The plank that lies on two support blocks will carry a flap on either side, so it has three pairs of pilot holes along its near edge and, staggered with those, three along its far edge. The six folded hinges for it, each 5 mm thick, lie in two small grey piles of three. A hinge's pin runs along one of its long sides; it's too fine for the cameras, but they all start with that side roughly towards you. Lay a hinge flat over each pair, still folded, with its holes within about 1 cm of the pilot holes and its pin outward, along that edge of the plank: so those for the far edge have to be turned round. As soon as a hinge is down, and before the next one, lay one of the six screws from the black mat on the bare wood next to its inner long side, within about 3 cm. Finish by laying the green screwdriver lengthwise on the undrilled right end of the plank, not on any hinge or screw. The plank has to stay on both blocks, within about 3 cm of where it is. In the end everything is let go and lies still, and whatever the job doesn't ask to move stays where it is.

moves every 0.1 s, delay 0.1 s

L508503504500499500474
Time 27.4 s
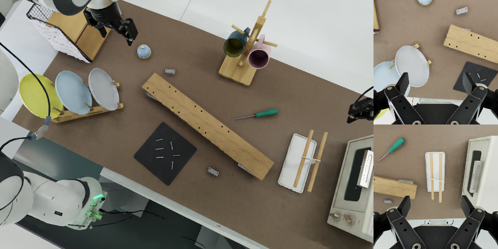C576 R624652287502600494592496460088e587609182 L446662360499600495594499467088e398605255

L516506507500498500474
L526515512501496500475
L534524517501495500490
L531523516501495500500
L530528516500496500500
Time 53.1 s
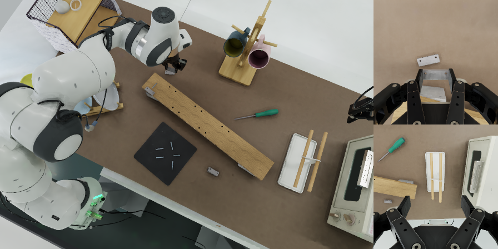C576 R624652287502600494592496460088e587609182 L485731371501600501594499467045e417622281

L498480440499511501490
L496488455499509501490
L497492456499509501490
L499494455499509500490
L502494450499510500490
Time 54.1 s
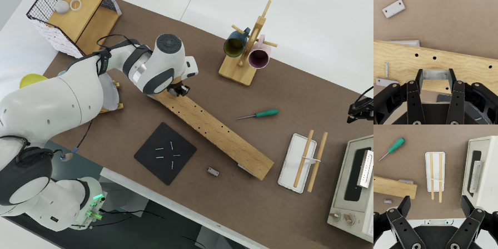C576 R624652287502600494592496460088e587609182 L488724340498600500587502450045e411610262

L502501461499511498490
L502501468499510498490
L502503471499509498490
L502503474499508498490
L502504477499507498490
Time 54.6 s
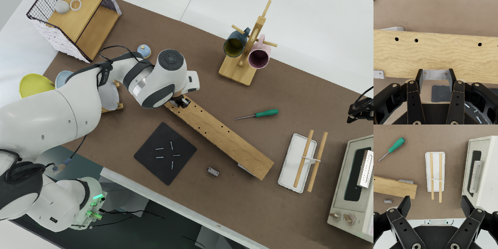C576 R624652287502600494592496460088e587609182 L489725330498600501581502442045e409608257

L501502482498506498490
L501503486498504497490
L500504489499503497490
L501506490499503497490
L500505490499503498490
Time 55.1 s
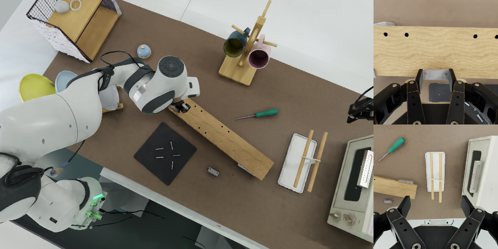C576 R624652287502600494592496460088e587609182 L489727326498600501580502439045e409608256

L501506491499503498490
L502506492499502498490
L502506493499502498490
L502504493498502498490
L503503494498502498490
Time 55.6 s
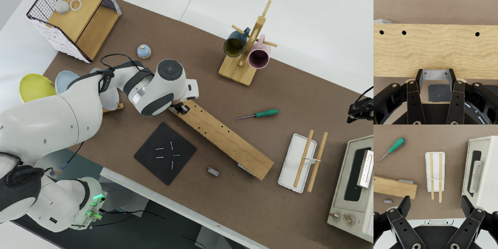C576 R624652287502600494592496460088e587609182 L489729326499600501579502439045e409608256

L503502494498502498490
L503501495499502498490
L503501494499502498490
L503501495
L502501496
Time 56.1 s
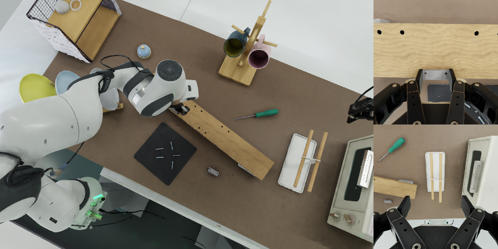C576 R624652287502600494592496460088e587609182 L489730325499600501579501439045e409608256

L501500498
hold
hold
hold
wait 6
L499498500500500500517
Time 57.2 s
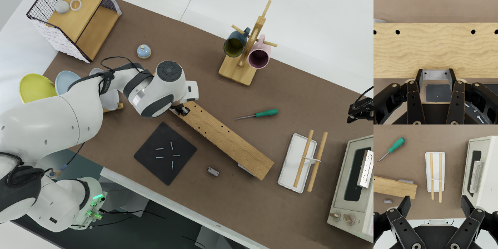C576 R624652287502600494592496460088e587609182 L490730324500600500578500438045e409608256

L499498499500500500517
L499497499500500500517
L499496499499500501514
L498491497499504501500
L497486494499508501500
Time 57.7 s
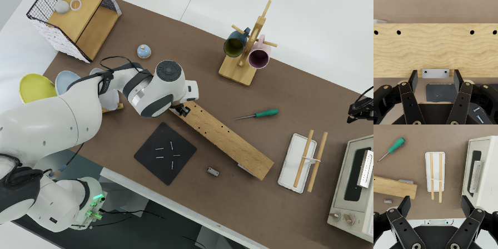C576 R624652287502600494592496460088e587609182 L490729324501600501578500438062e408607255

L492484481499514501460
L487483469499517501460
L482488458500518501461
L479492452500517501476
L479495454500515502493
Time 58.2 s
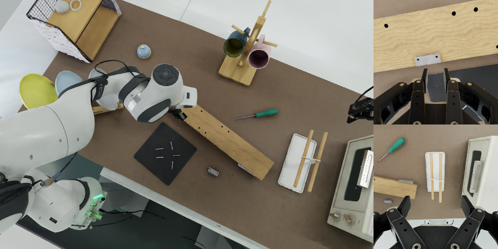C576 R624652287502600494592496460088e587609182 L488724317501600500566499424026e405605249

L479498455500514501500
L480501455500514501500
L480503454500514501500
L485503466501510500500
L486505466501510500500
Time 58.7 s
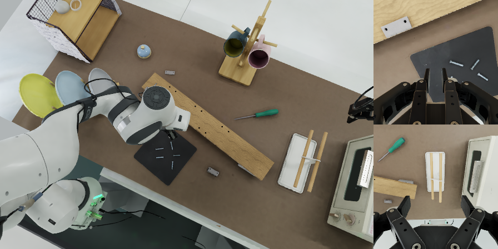C576 R624652287502600494592496460088e587609182 L482725300500600499551499414022e397603237

L486508465501511499500
L485511459501513499500
L489508469501510499500
L488511469501512499500
L488514469501514499500
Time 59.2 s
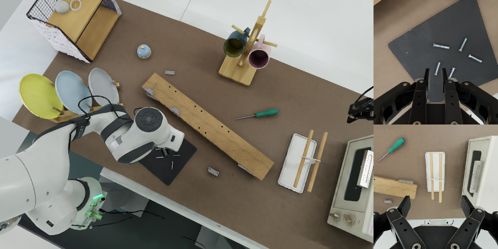C576 R624652287502600494592496460088e587609182 L476729286500600499537499407022e391603229

L491514473501513500500
L492518475501515500500
L495518479501516499500
L497515484501514499500
L498515489500512499500
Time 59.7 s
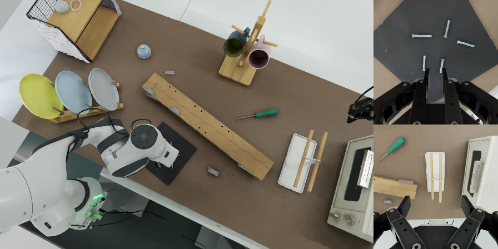C576 R624652287502600494592496460088e587609182 L473736277500600500520500402022e388604227

L500515492500511500500
L502513494500509500500
L504514495500506500500
L505514496499504500500
L506515496
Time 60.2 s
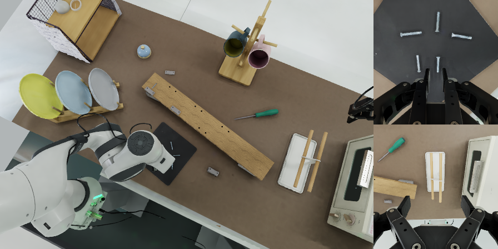C576 R624652287502600494592496460088e587609182 L471739276500600501511501401022e388604227

L507515497
L508515497
L508514497
L508513497
L507511497
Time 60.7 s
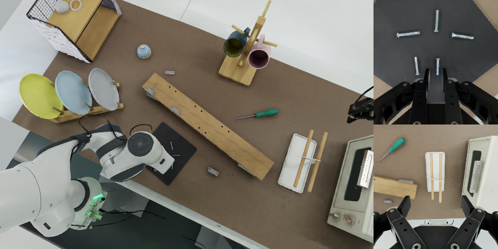C576 R624652287502600494592496460088e587609182 L471742276501600501510501401022e390603229

L507509497
L507507498
L507506498
L507506498
L507505498
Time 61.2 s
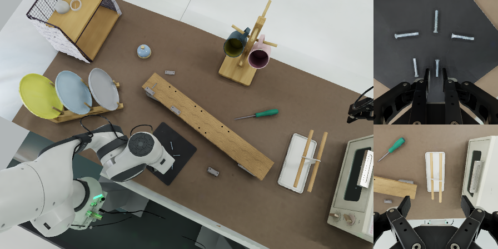C576 R624652287502600494592496460088e587609182 L471743275501600500510500400022e391603230

L506504499
L505502500
L503500501
L503500501
L502500501
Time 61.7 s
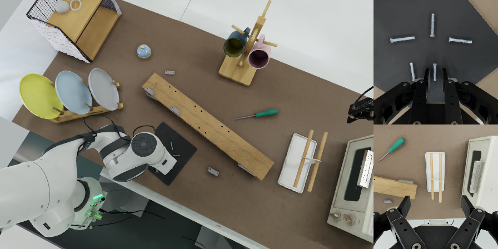C576 R624652287502600494592496460088e587609182 L472744274500600499509499400022e393603231

L502500501
L501500501
hold
hold
hold
L500500501500499500478
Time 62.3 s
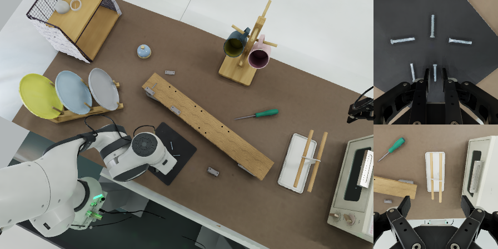C576 R624652287502600494592496460088e587609182 L473744275500600499508499400022e393603232

L500500501500499500478
L500498501500499500478
L499497500500499500493
L498490501500496500500
L498483501500492500500
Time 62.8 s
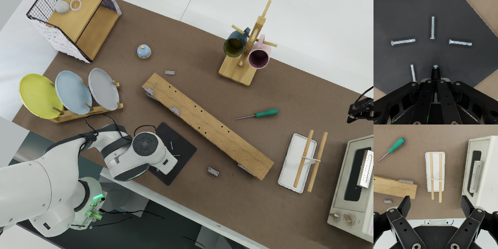C576 R624652287502600494592496460088e587609182 L473744275500600499508499400003e394603232

L500472506500487500500
L499462510500483500498
L502455523501481500498
L503450535501480500498
L504456542502481500498
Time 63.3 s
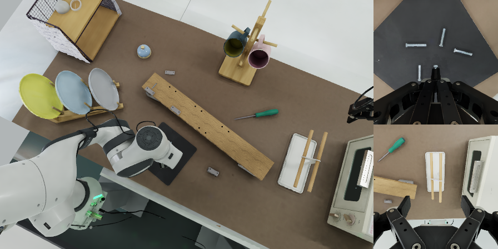C576 R624652287502600494592496460088e587609182 L477737278500600498524498403003e393603231

L505463545501483501498
L505472542501485501498
L507480541500486502498
L510487542499486502498
L512490541498486502498
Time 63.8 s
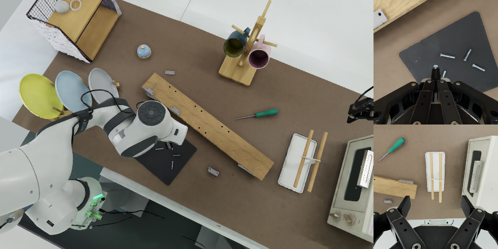C576 R624652287502600494592496460088e587609182 L482725296502600501544500410003e395603235

L513493543498486502498
L514494544498486502498
L514494542499486502498
L514495543499485502498
L514495542499484502498
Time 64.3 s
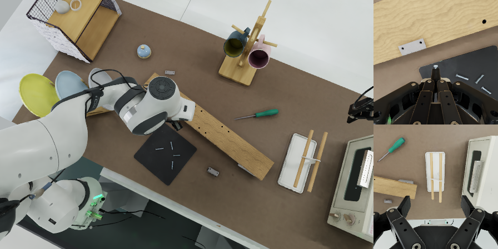C576 R624652287502600494592496460088e587609182 L488724313501600501559500419003e403605246

L510495532498487501498
L509496528498486501498
L507496525499486501498
L504495519500488502498
L503496516500489501498
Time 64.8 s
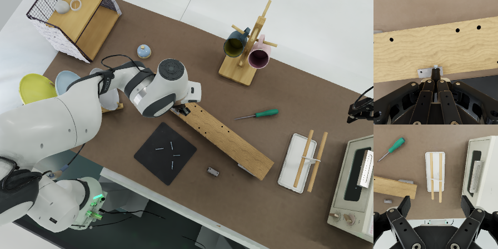C576 R624652287502600494592496460088e587609182 L493726324501600500571499429003e409607255

L502496513499490501498
L500496512499491501498
L499494509500494501498
L497495505500497501498
L497496502
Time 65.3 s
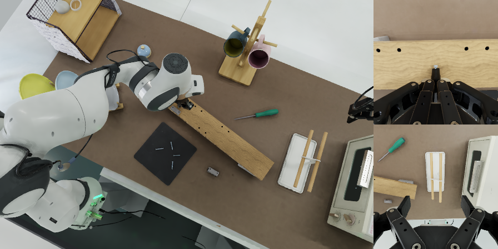C576 R624652287502600494592496460088e587609182 L495728329501600500577499437003e412610260

L496497501
L496496501
L497497501
L497498502
L497496502
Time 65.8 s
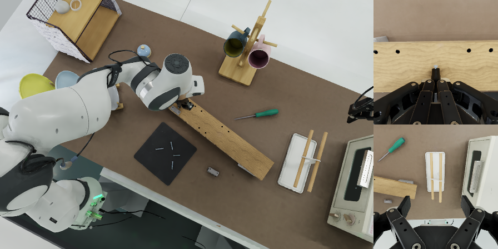C576 R624652287502600494592496460088e587609182 L495730329500600499577499437003e412610261

L497496501
L497496501
L497496501
L497496501
L497496501
L497496501
L497496500
L497497499
L498497499
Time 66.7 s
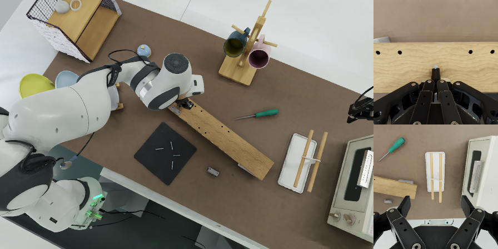C576 R624652287502600494592496460088e587609182 L495730330500600500578499437003e412610261

L499497498
L499497498
L499497498
L499497498
L499496498500500500520
L499496498500500500520
L498494498500500500520
L498494498500500501508
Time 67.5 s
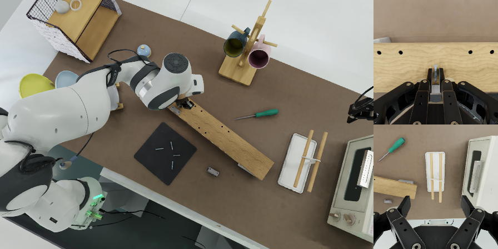C576 R624652287502600494592496460088e587609182 L495730330501600500578500437018e412610261

L497490499500504501500
L497487501499509501500
L495487506499517501500
L494487511499524501500
L494490516498527501540
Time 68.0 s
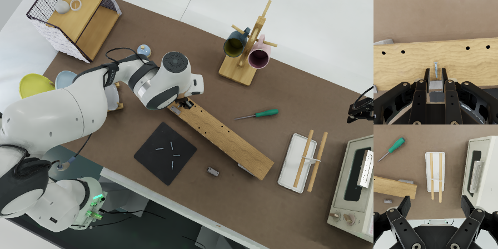C576 R624652287502600494592496460088e587609182 L494726331501600501572501431022e411609260

L495492518498528501540
L496494519498529501540
L498496519498529501527
L499499520498530501514
L500500520497530501500
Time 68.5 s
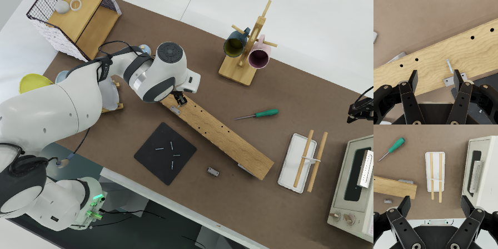C576 R624652287502600494592496460088e587609182 L491723337501600502546502411062e410609260

L500503521497530501500
L501504523497529501500
L502506524497529501500
L503507524497529501500
L503508524497530501500
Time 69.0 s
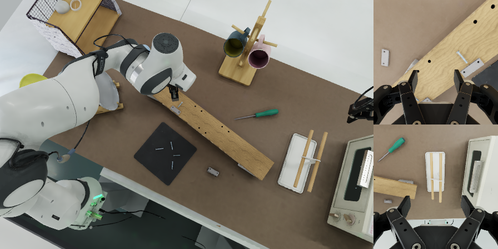C576 R624652287502600494592496460088e587609182 L488721343500600502513502401063e409610262

L503508524497530501500
L503508524497530501500
L502508524497529501500
L502508524497529501500
L502508524497530501500
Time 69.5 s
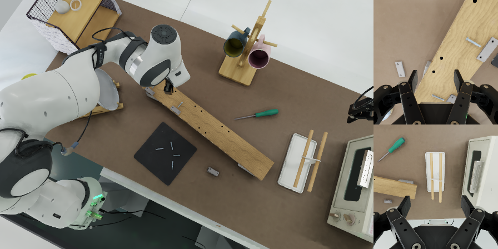C576 R624652287502600494592496460088e587609182 L486721350500600502478502403063e410611266

L502509524497530501500
L503509524497530500500
L502510524497529500500
L502510524497529500500
L502511524497529501500
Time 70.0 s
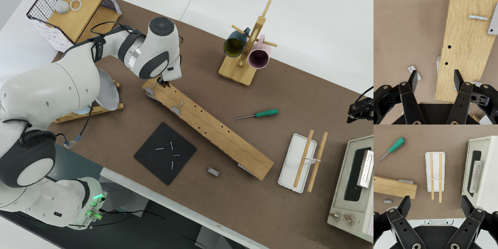C576 R624652287502600494592496460088e587609182 L484722356500600503445502416063e410613270

L502511524497530501500
L503512524497530501500
L503513524496530500500
L502514524496529500500
L502514524496529500500
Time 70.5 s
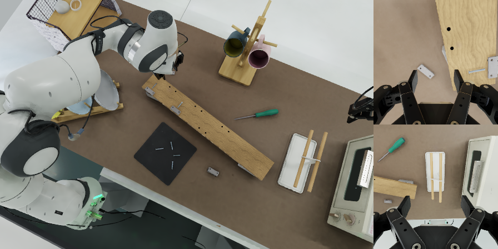C576 R624652287502600494592496460088e587609182 L482724363499600503420501440063e410616275

L502515524497529500500
L502516523497529500500
L502517522497530500500
L502518521497530500500
L503520520497529500500
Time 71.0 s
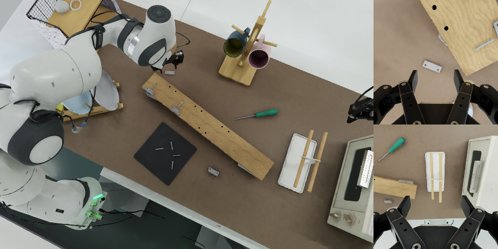C576 R624652287502600494592496460088e587609182 L480726370499600503404500471063e410619280

L503522519497529500500
L504524515496526499500
L505526513497523499500
L506527511497516499500
L507528509498510499500
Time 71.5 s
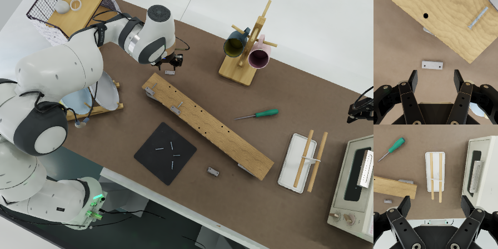C576 R624652287502600494592496460088e587609182 L479732373498600502400498502063e410622285

L508528508498506498500
L508527508498504498500
L507522507498503498500
L506521507498503498500
L505519507498503499500
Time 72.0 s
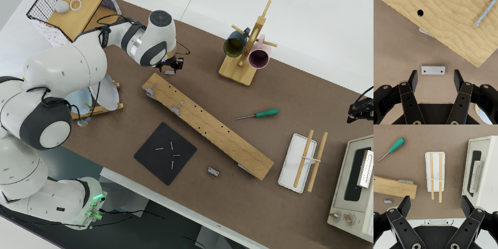C576 R624652287502600494592496460088e587609182 L480739374499600501400499506063e410625288

L505518507499503499500
L505519507499503499500
L505519507499502498500
L505518506498502499500
L504517506
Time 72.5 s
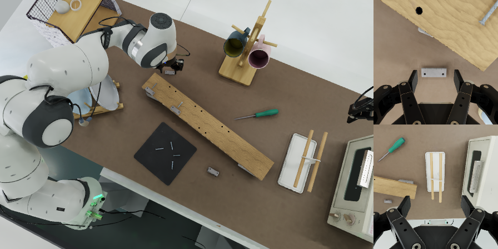C576 R624652287502600494592496460088e587609182 L480741374499600501400499507063e410626289

L504515506
L504513507
L504511507
L504511508
L504510507
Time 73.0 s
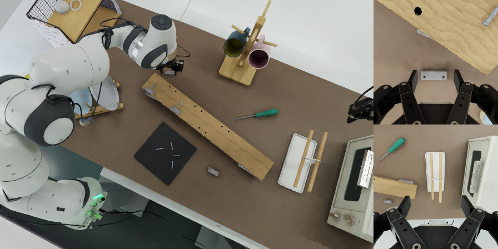C576 R624652287502600494592496460088e587609182 L480743374499600500400499507063e411627290

L503508506
L502504505
L501500502
L500497500
L500496498
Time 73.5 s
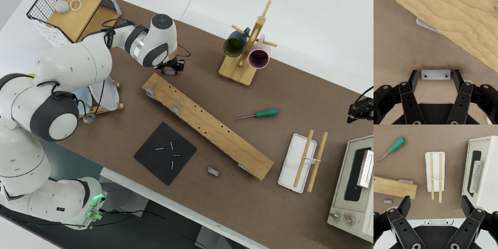C576 R624652287502600494592496460088e587609182 L481746376500600499400500508063e411630293

L499497497
L499497497
L498498497
L497497498
L497497498
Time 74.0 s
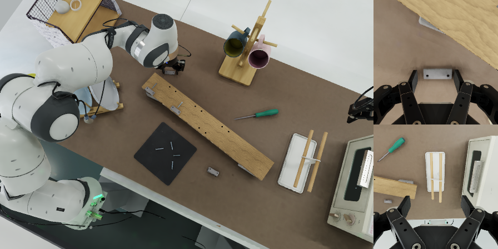C576 R624652287502600494592496460088e587609182 L481746376500600500400500509063e412630293

L497497498
L498497497
L498498497
L498499497
L498500497
L499501497
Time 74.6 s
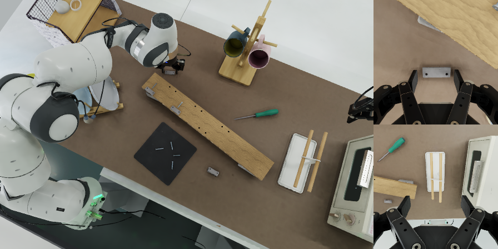C576 R624652287502600494592496460088e587609182 L481745376499600500400499509063e412629293

L499501497
hold
hold
hold
hold
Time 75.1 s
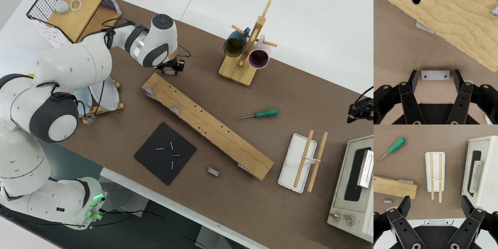C576 R624652287502600494592496460088e587609182 L481745375499600499400499509063e411629292

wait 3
L501500501500500499460
L501500501500500499460
L501499501500500499460
L501497501500500499460
L501495500500500499460
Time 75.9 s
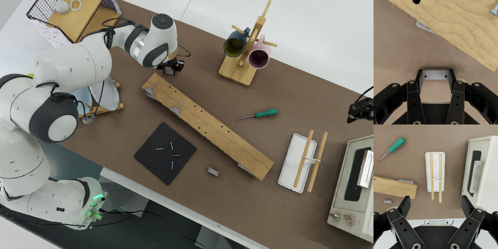C576 R624652287502600494592496460088e587609182 L481745375499600500400499509045e411629292

L501491500500500499460
L500489500500500499460
L500487500
L499487499
L498487498
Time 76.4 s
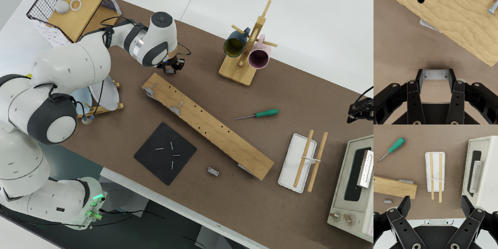C576 R624652287502600494592496460088e587609182 L481742376500600501400500508045e411628291

L498487497
L498487497
L498487497
L499487497
L499487497
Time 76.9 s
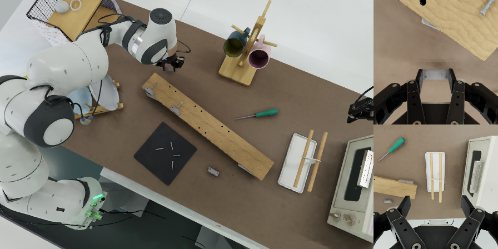C576 R624652287502600494592496460088e587609182 L481738376500600501400500507045e411626289

L500487498
L500487497498497500490
L501487497498492500490
L501487497498484500490
L501487497499479500490
